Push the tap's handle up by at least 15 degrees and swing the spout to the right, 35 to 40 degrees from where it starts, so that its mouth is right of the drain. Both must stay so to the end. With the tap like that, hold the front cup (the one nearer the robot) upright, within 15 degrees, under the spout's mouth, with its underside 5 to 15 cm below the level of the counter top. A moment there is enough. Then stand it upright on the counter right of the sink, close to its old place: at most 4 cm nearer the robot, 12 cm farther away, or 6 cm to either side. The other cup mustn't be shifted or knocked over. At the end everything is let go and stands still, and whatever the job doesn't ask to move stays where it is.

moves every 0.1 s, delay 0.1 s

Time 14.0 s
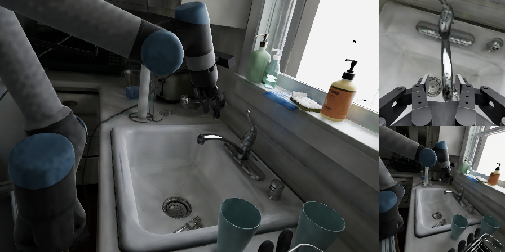C524 R527570425534591525559500419042

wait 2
R502502497500502501500
R507505485501509503500
R515509468502520507500
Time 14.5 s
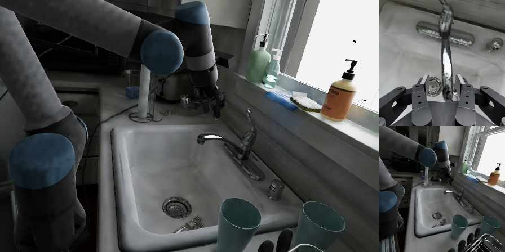C524 R527569425534591525558500419042

R523515446504533511500
R528521424506546514500
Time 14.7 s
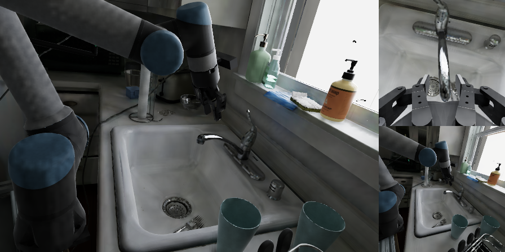C524 R528570422534591523553502415042

R530525404507557517500
R527528388509567519500
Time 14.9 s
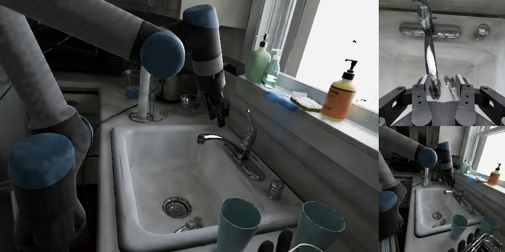C524 R532572414532593520538507408042

R521531377510574520500
R513525403508558516500
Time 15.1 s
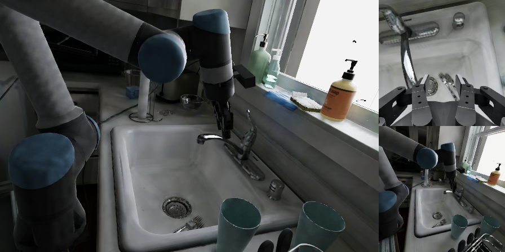C524 R536575401530594515511512401042

R505526400508561516500
R497526400508562516500
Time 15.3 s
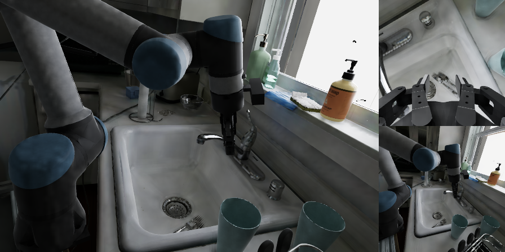C524 R538578388526596510482516403042

R490527396508565517500
R484526397508566516500
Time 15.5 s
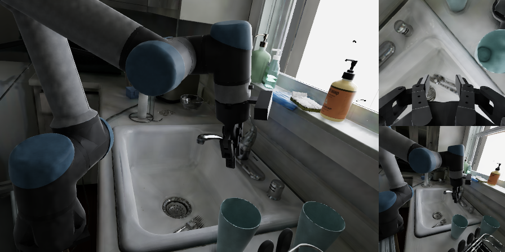C524 R539581376523597508458517411042

R479524406508561515500
R479520421507552512500
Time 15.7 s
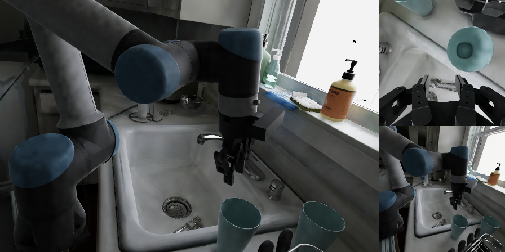C524 R537584364518598505434516426042

R481516442505539509500
R486511463503526506500
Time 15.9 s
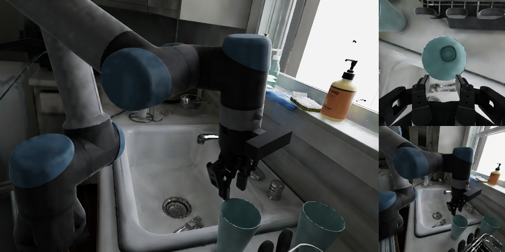C524 R535586351513599505416514448042

R491508479502515504500
R494506490501508503500
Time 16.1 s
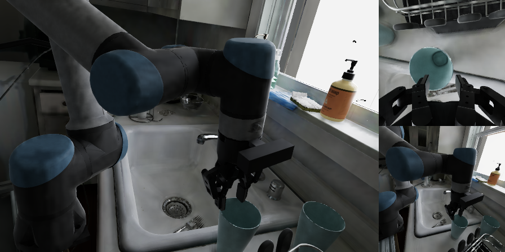C524 R534587348512599504412513455042

R496505495501504502500
R497504498
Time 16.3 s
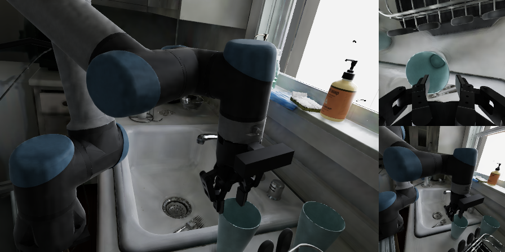C524 R533587346511599505410512459042

R498504499
R498503500
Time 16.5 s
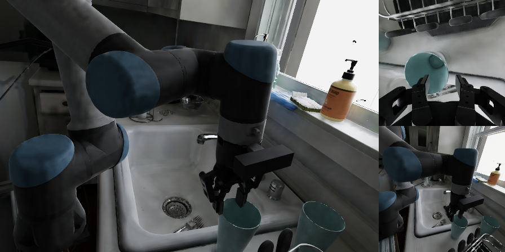C524 R533587346511599505409512459042

R498503500
R499502500
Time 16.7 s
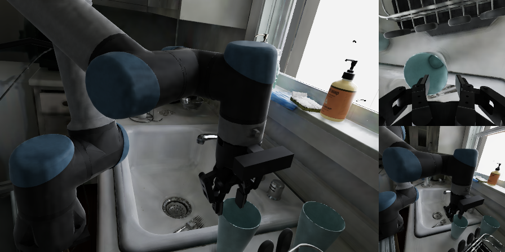C524 R533588346511599505409512460042

hold
hold
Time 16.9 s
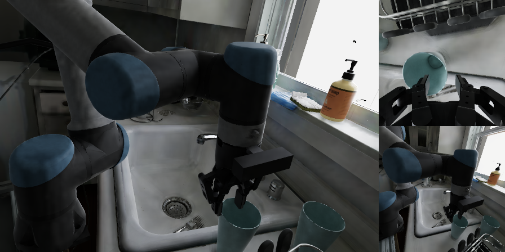C524 R532588346510599505409511460042

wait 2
R499505500
R499511500
R498517499
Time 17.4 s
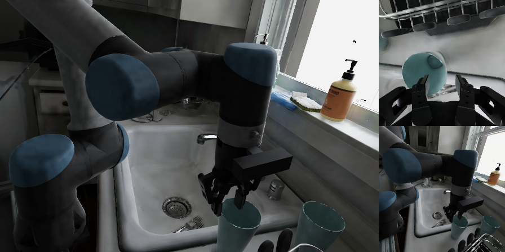C524 R532589346510599505409511460042

R498517499
R499519499
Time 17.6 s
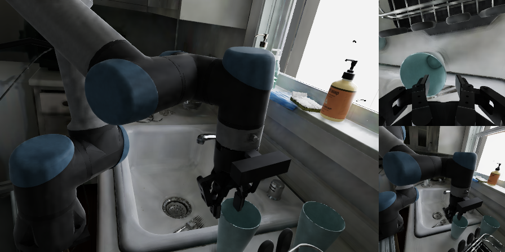C524 R532591346510599505409511460042

R500520499
R500521500
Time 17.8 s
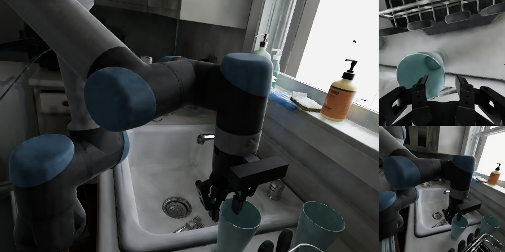C524 R532593346510599505409511460042

R501519500
R501519500
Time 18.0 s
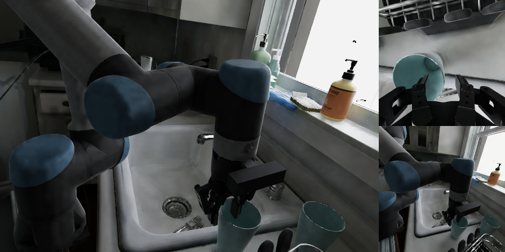C524 R532595346510599505409511460042

R502518500
R502517501
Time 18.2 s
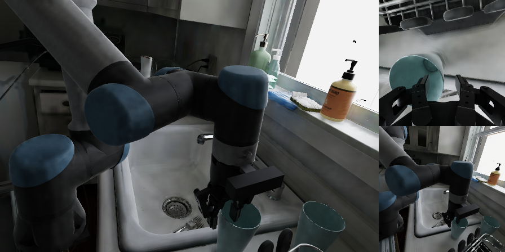C524 R532598346510599505409511460042

R502515501
R502512501500500500460
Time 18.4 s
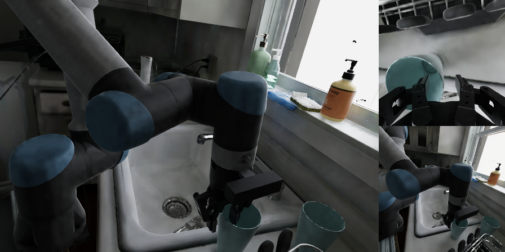C524 R532600346510599505409511460042

R502509501500500500460
R501505501500500500460
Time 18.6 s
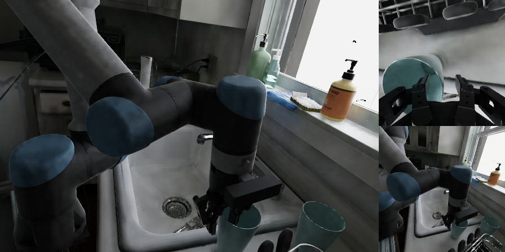C524 R532601346510599505409511460042

R501503501
R501501501500500500473
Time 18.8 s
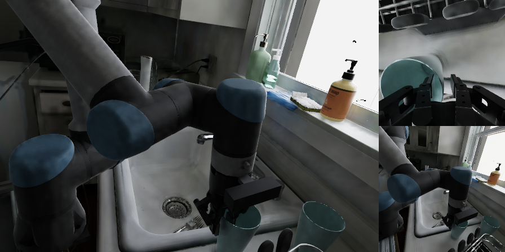C524 R532602346510599505409511460020

R501500501500500500488
hold
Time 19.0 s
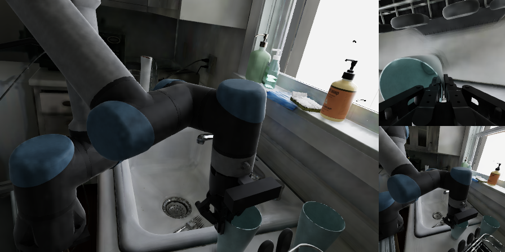C524 R532602346510599505409511460005

hold
R501492501
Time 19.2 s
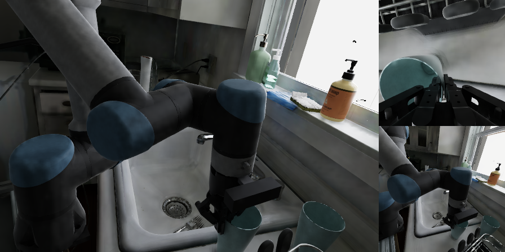C524 R532602346510599505409511460005

R501485501
R500468503
R500452503
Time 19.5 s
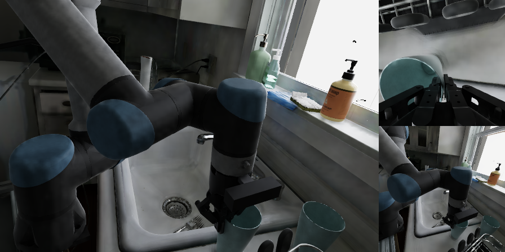C524 R532601346509599505409511460005

R497443511
R494439518
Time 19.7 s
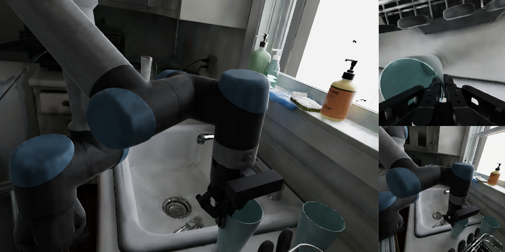C524 R532597346509599505409511460005

R489441527
R485445535
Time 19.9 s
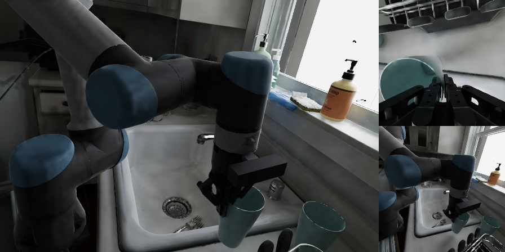C524 R531590348509599505409511460005

R482448540
R481450543
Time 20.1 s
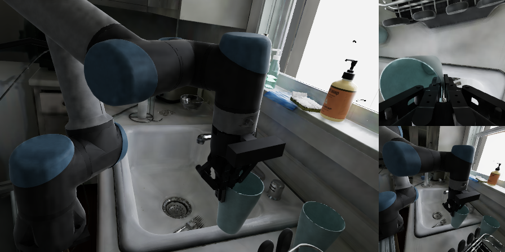C524 R529584352509599505409510460005

R481454542
R482457541
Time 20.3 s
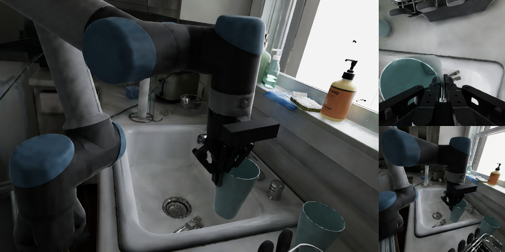C524 R527578357509599505409510460005

R487467530
R492477521
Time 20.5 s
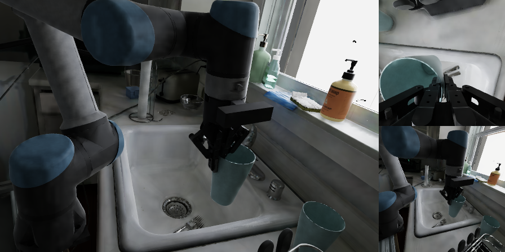C524 R524572363509599505409510460005

R496485512
R498490506
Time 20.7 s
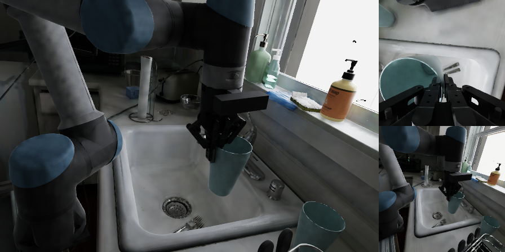C524 R523571364509599505409510460005

R500493503
R501495502
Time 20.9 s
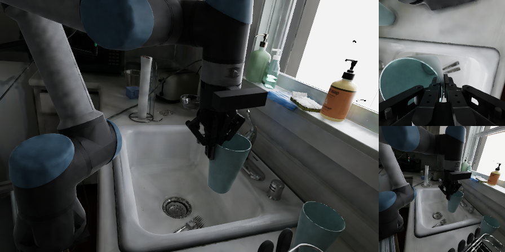C524 R522570365509599505409510460005

R501496501
R501497501
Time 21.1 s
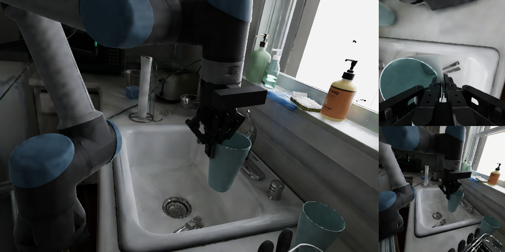C524 R523569365509599505409511460005

hold
hold
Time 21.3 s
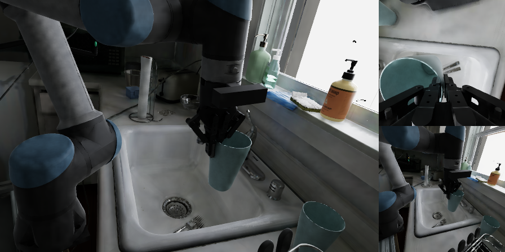C524 R523569366510599505409511460005

hold
hold
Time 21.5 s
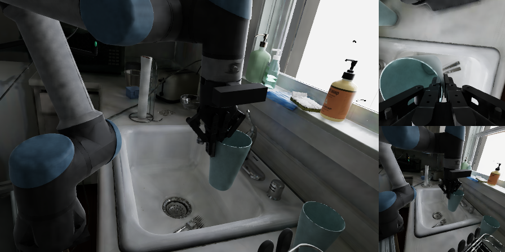C524 R523568366510599505409511460005

hold
R502504501500499500496
R507514505500496499496
R514529512500491499496
R520548521501485499496
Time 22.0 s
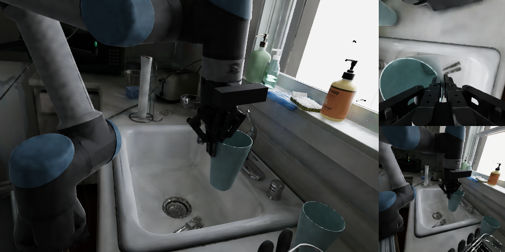C524 R523569366510599505410511459005

R523567533502479499496
R523584544503474498496
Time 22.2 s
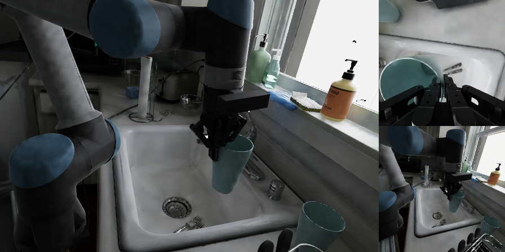C524 R527575369511599506413512453005

R517596555503470498496
R508604564503467497496
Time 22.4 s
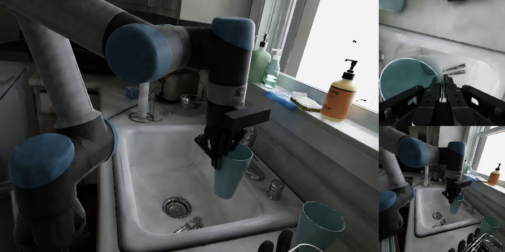C524 R529583372511599507417513446005

R496607570503466497496
R492583556503473498496
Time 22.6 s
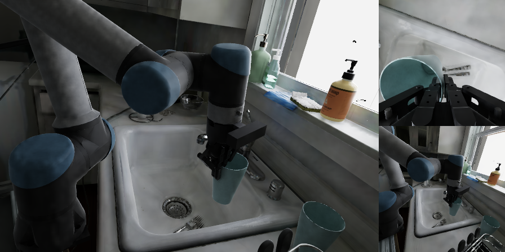C524 R531595379511599510425515435005

R482580557503474498496
R473575556503474498496
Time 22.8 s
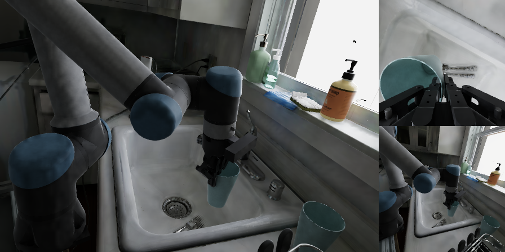C524 R530606387511599512434516426005

R465573556503474498496
R461568553503475498496
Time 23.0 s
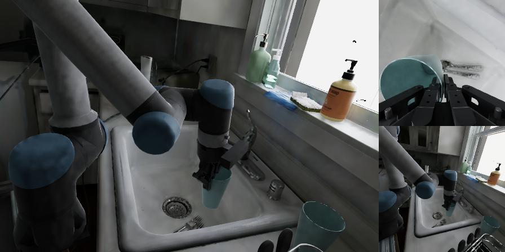C524 R528615393511598514442518420005

R461557545503478499496
R467542534502483499496
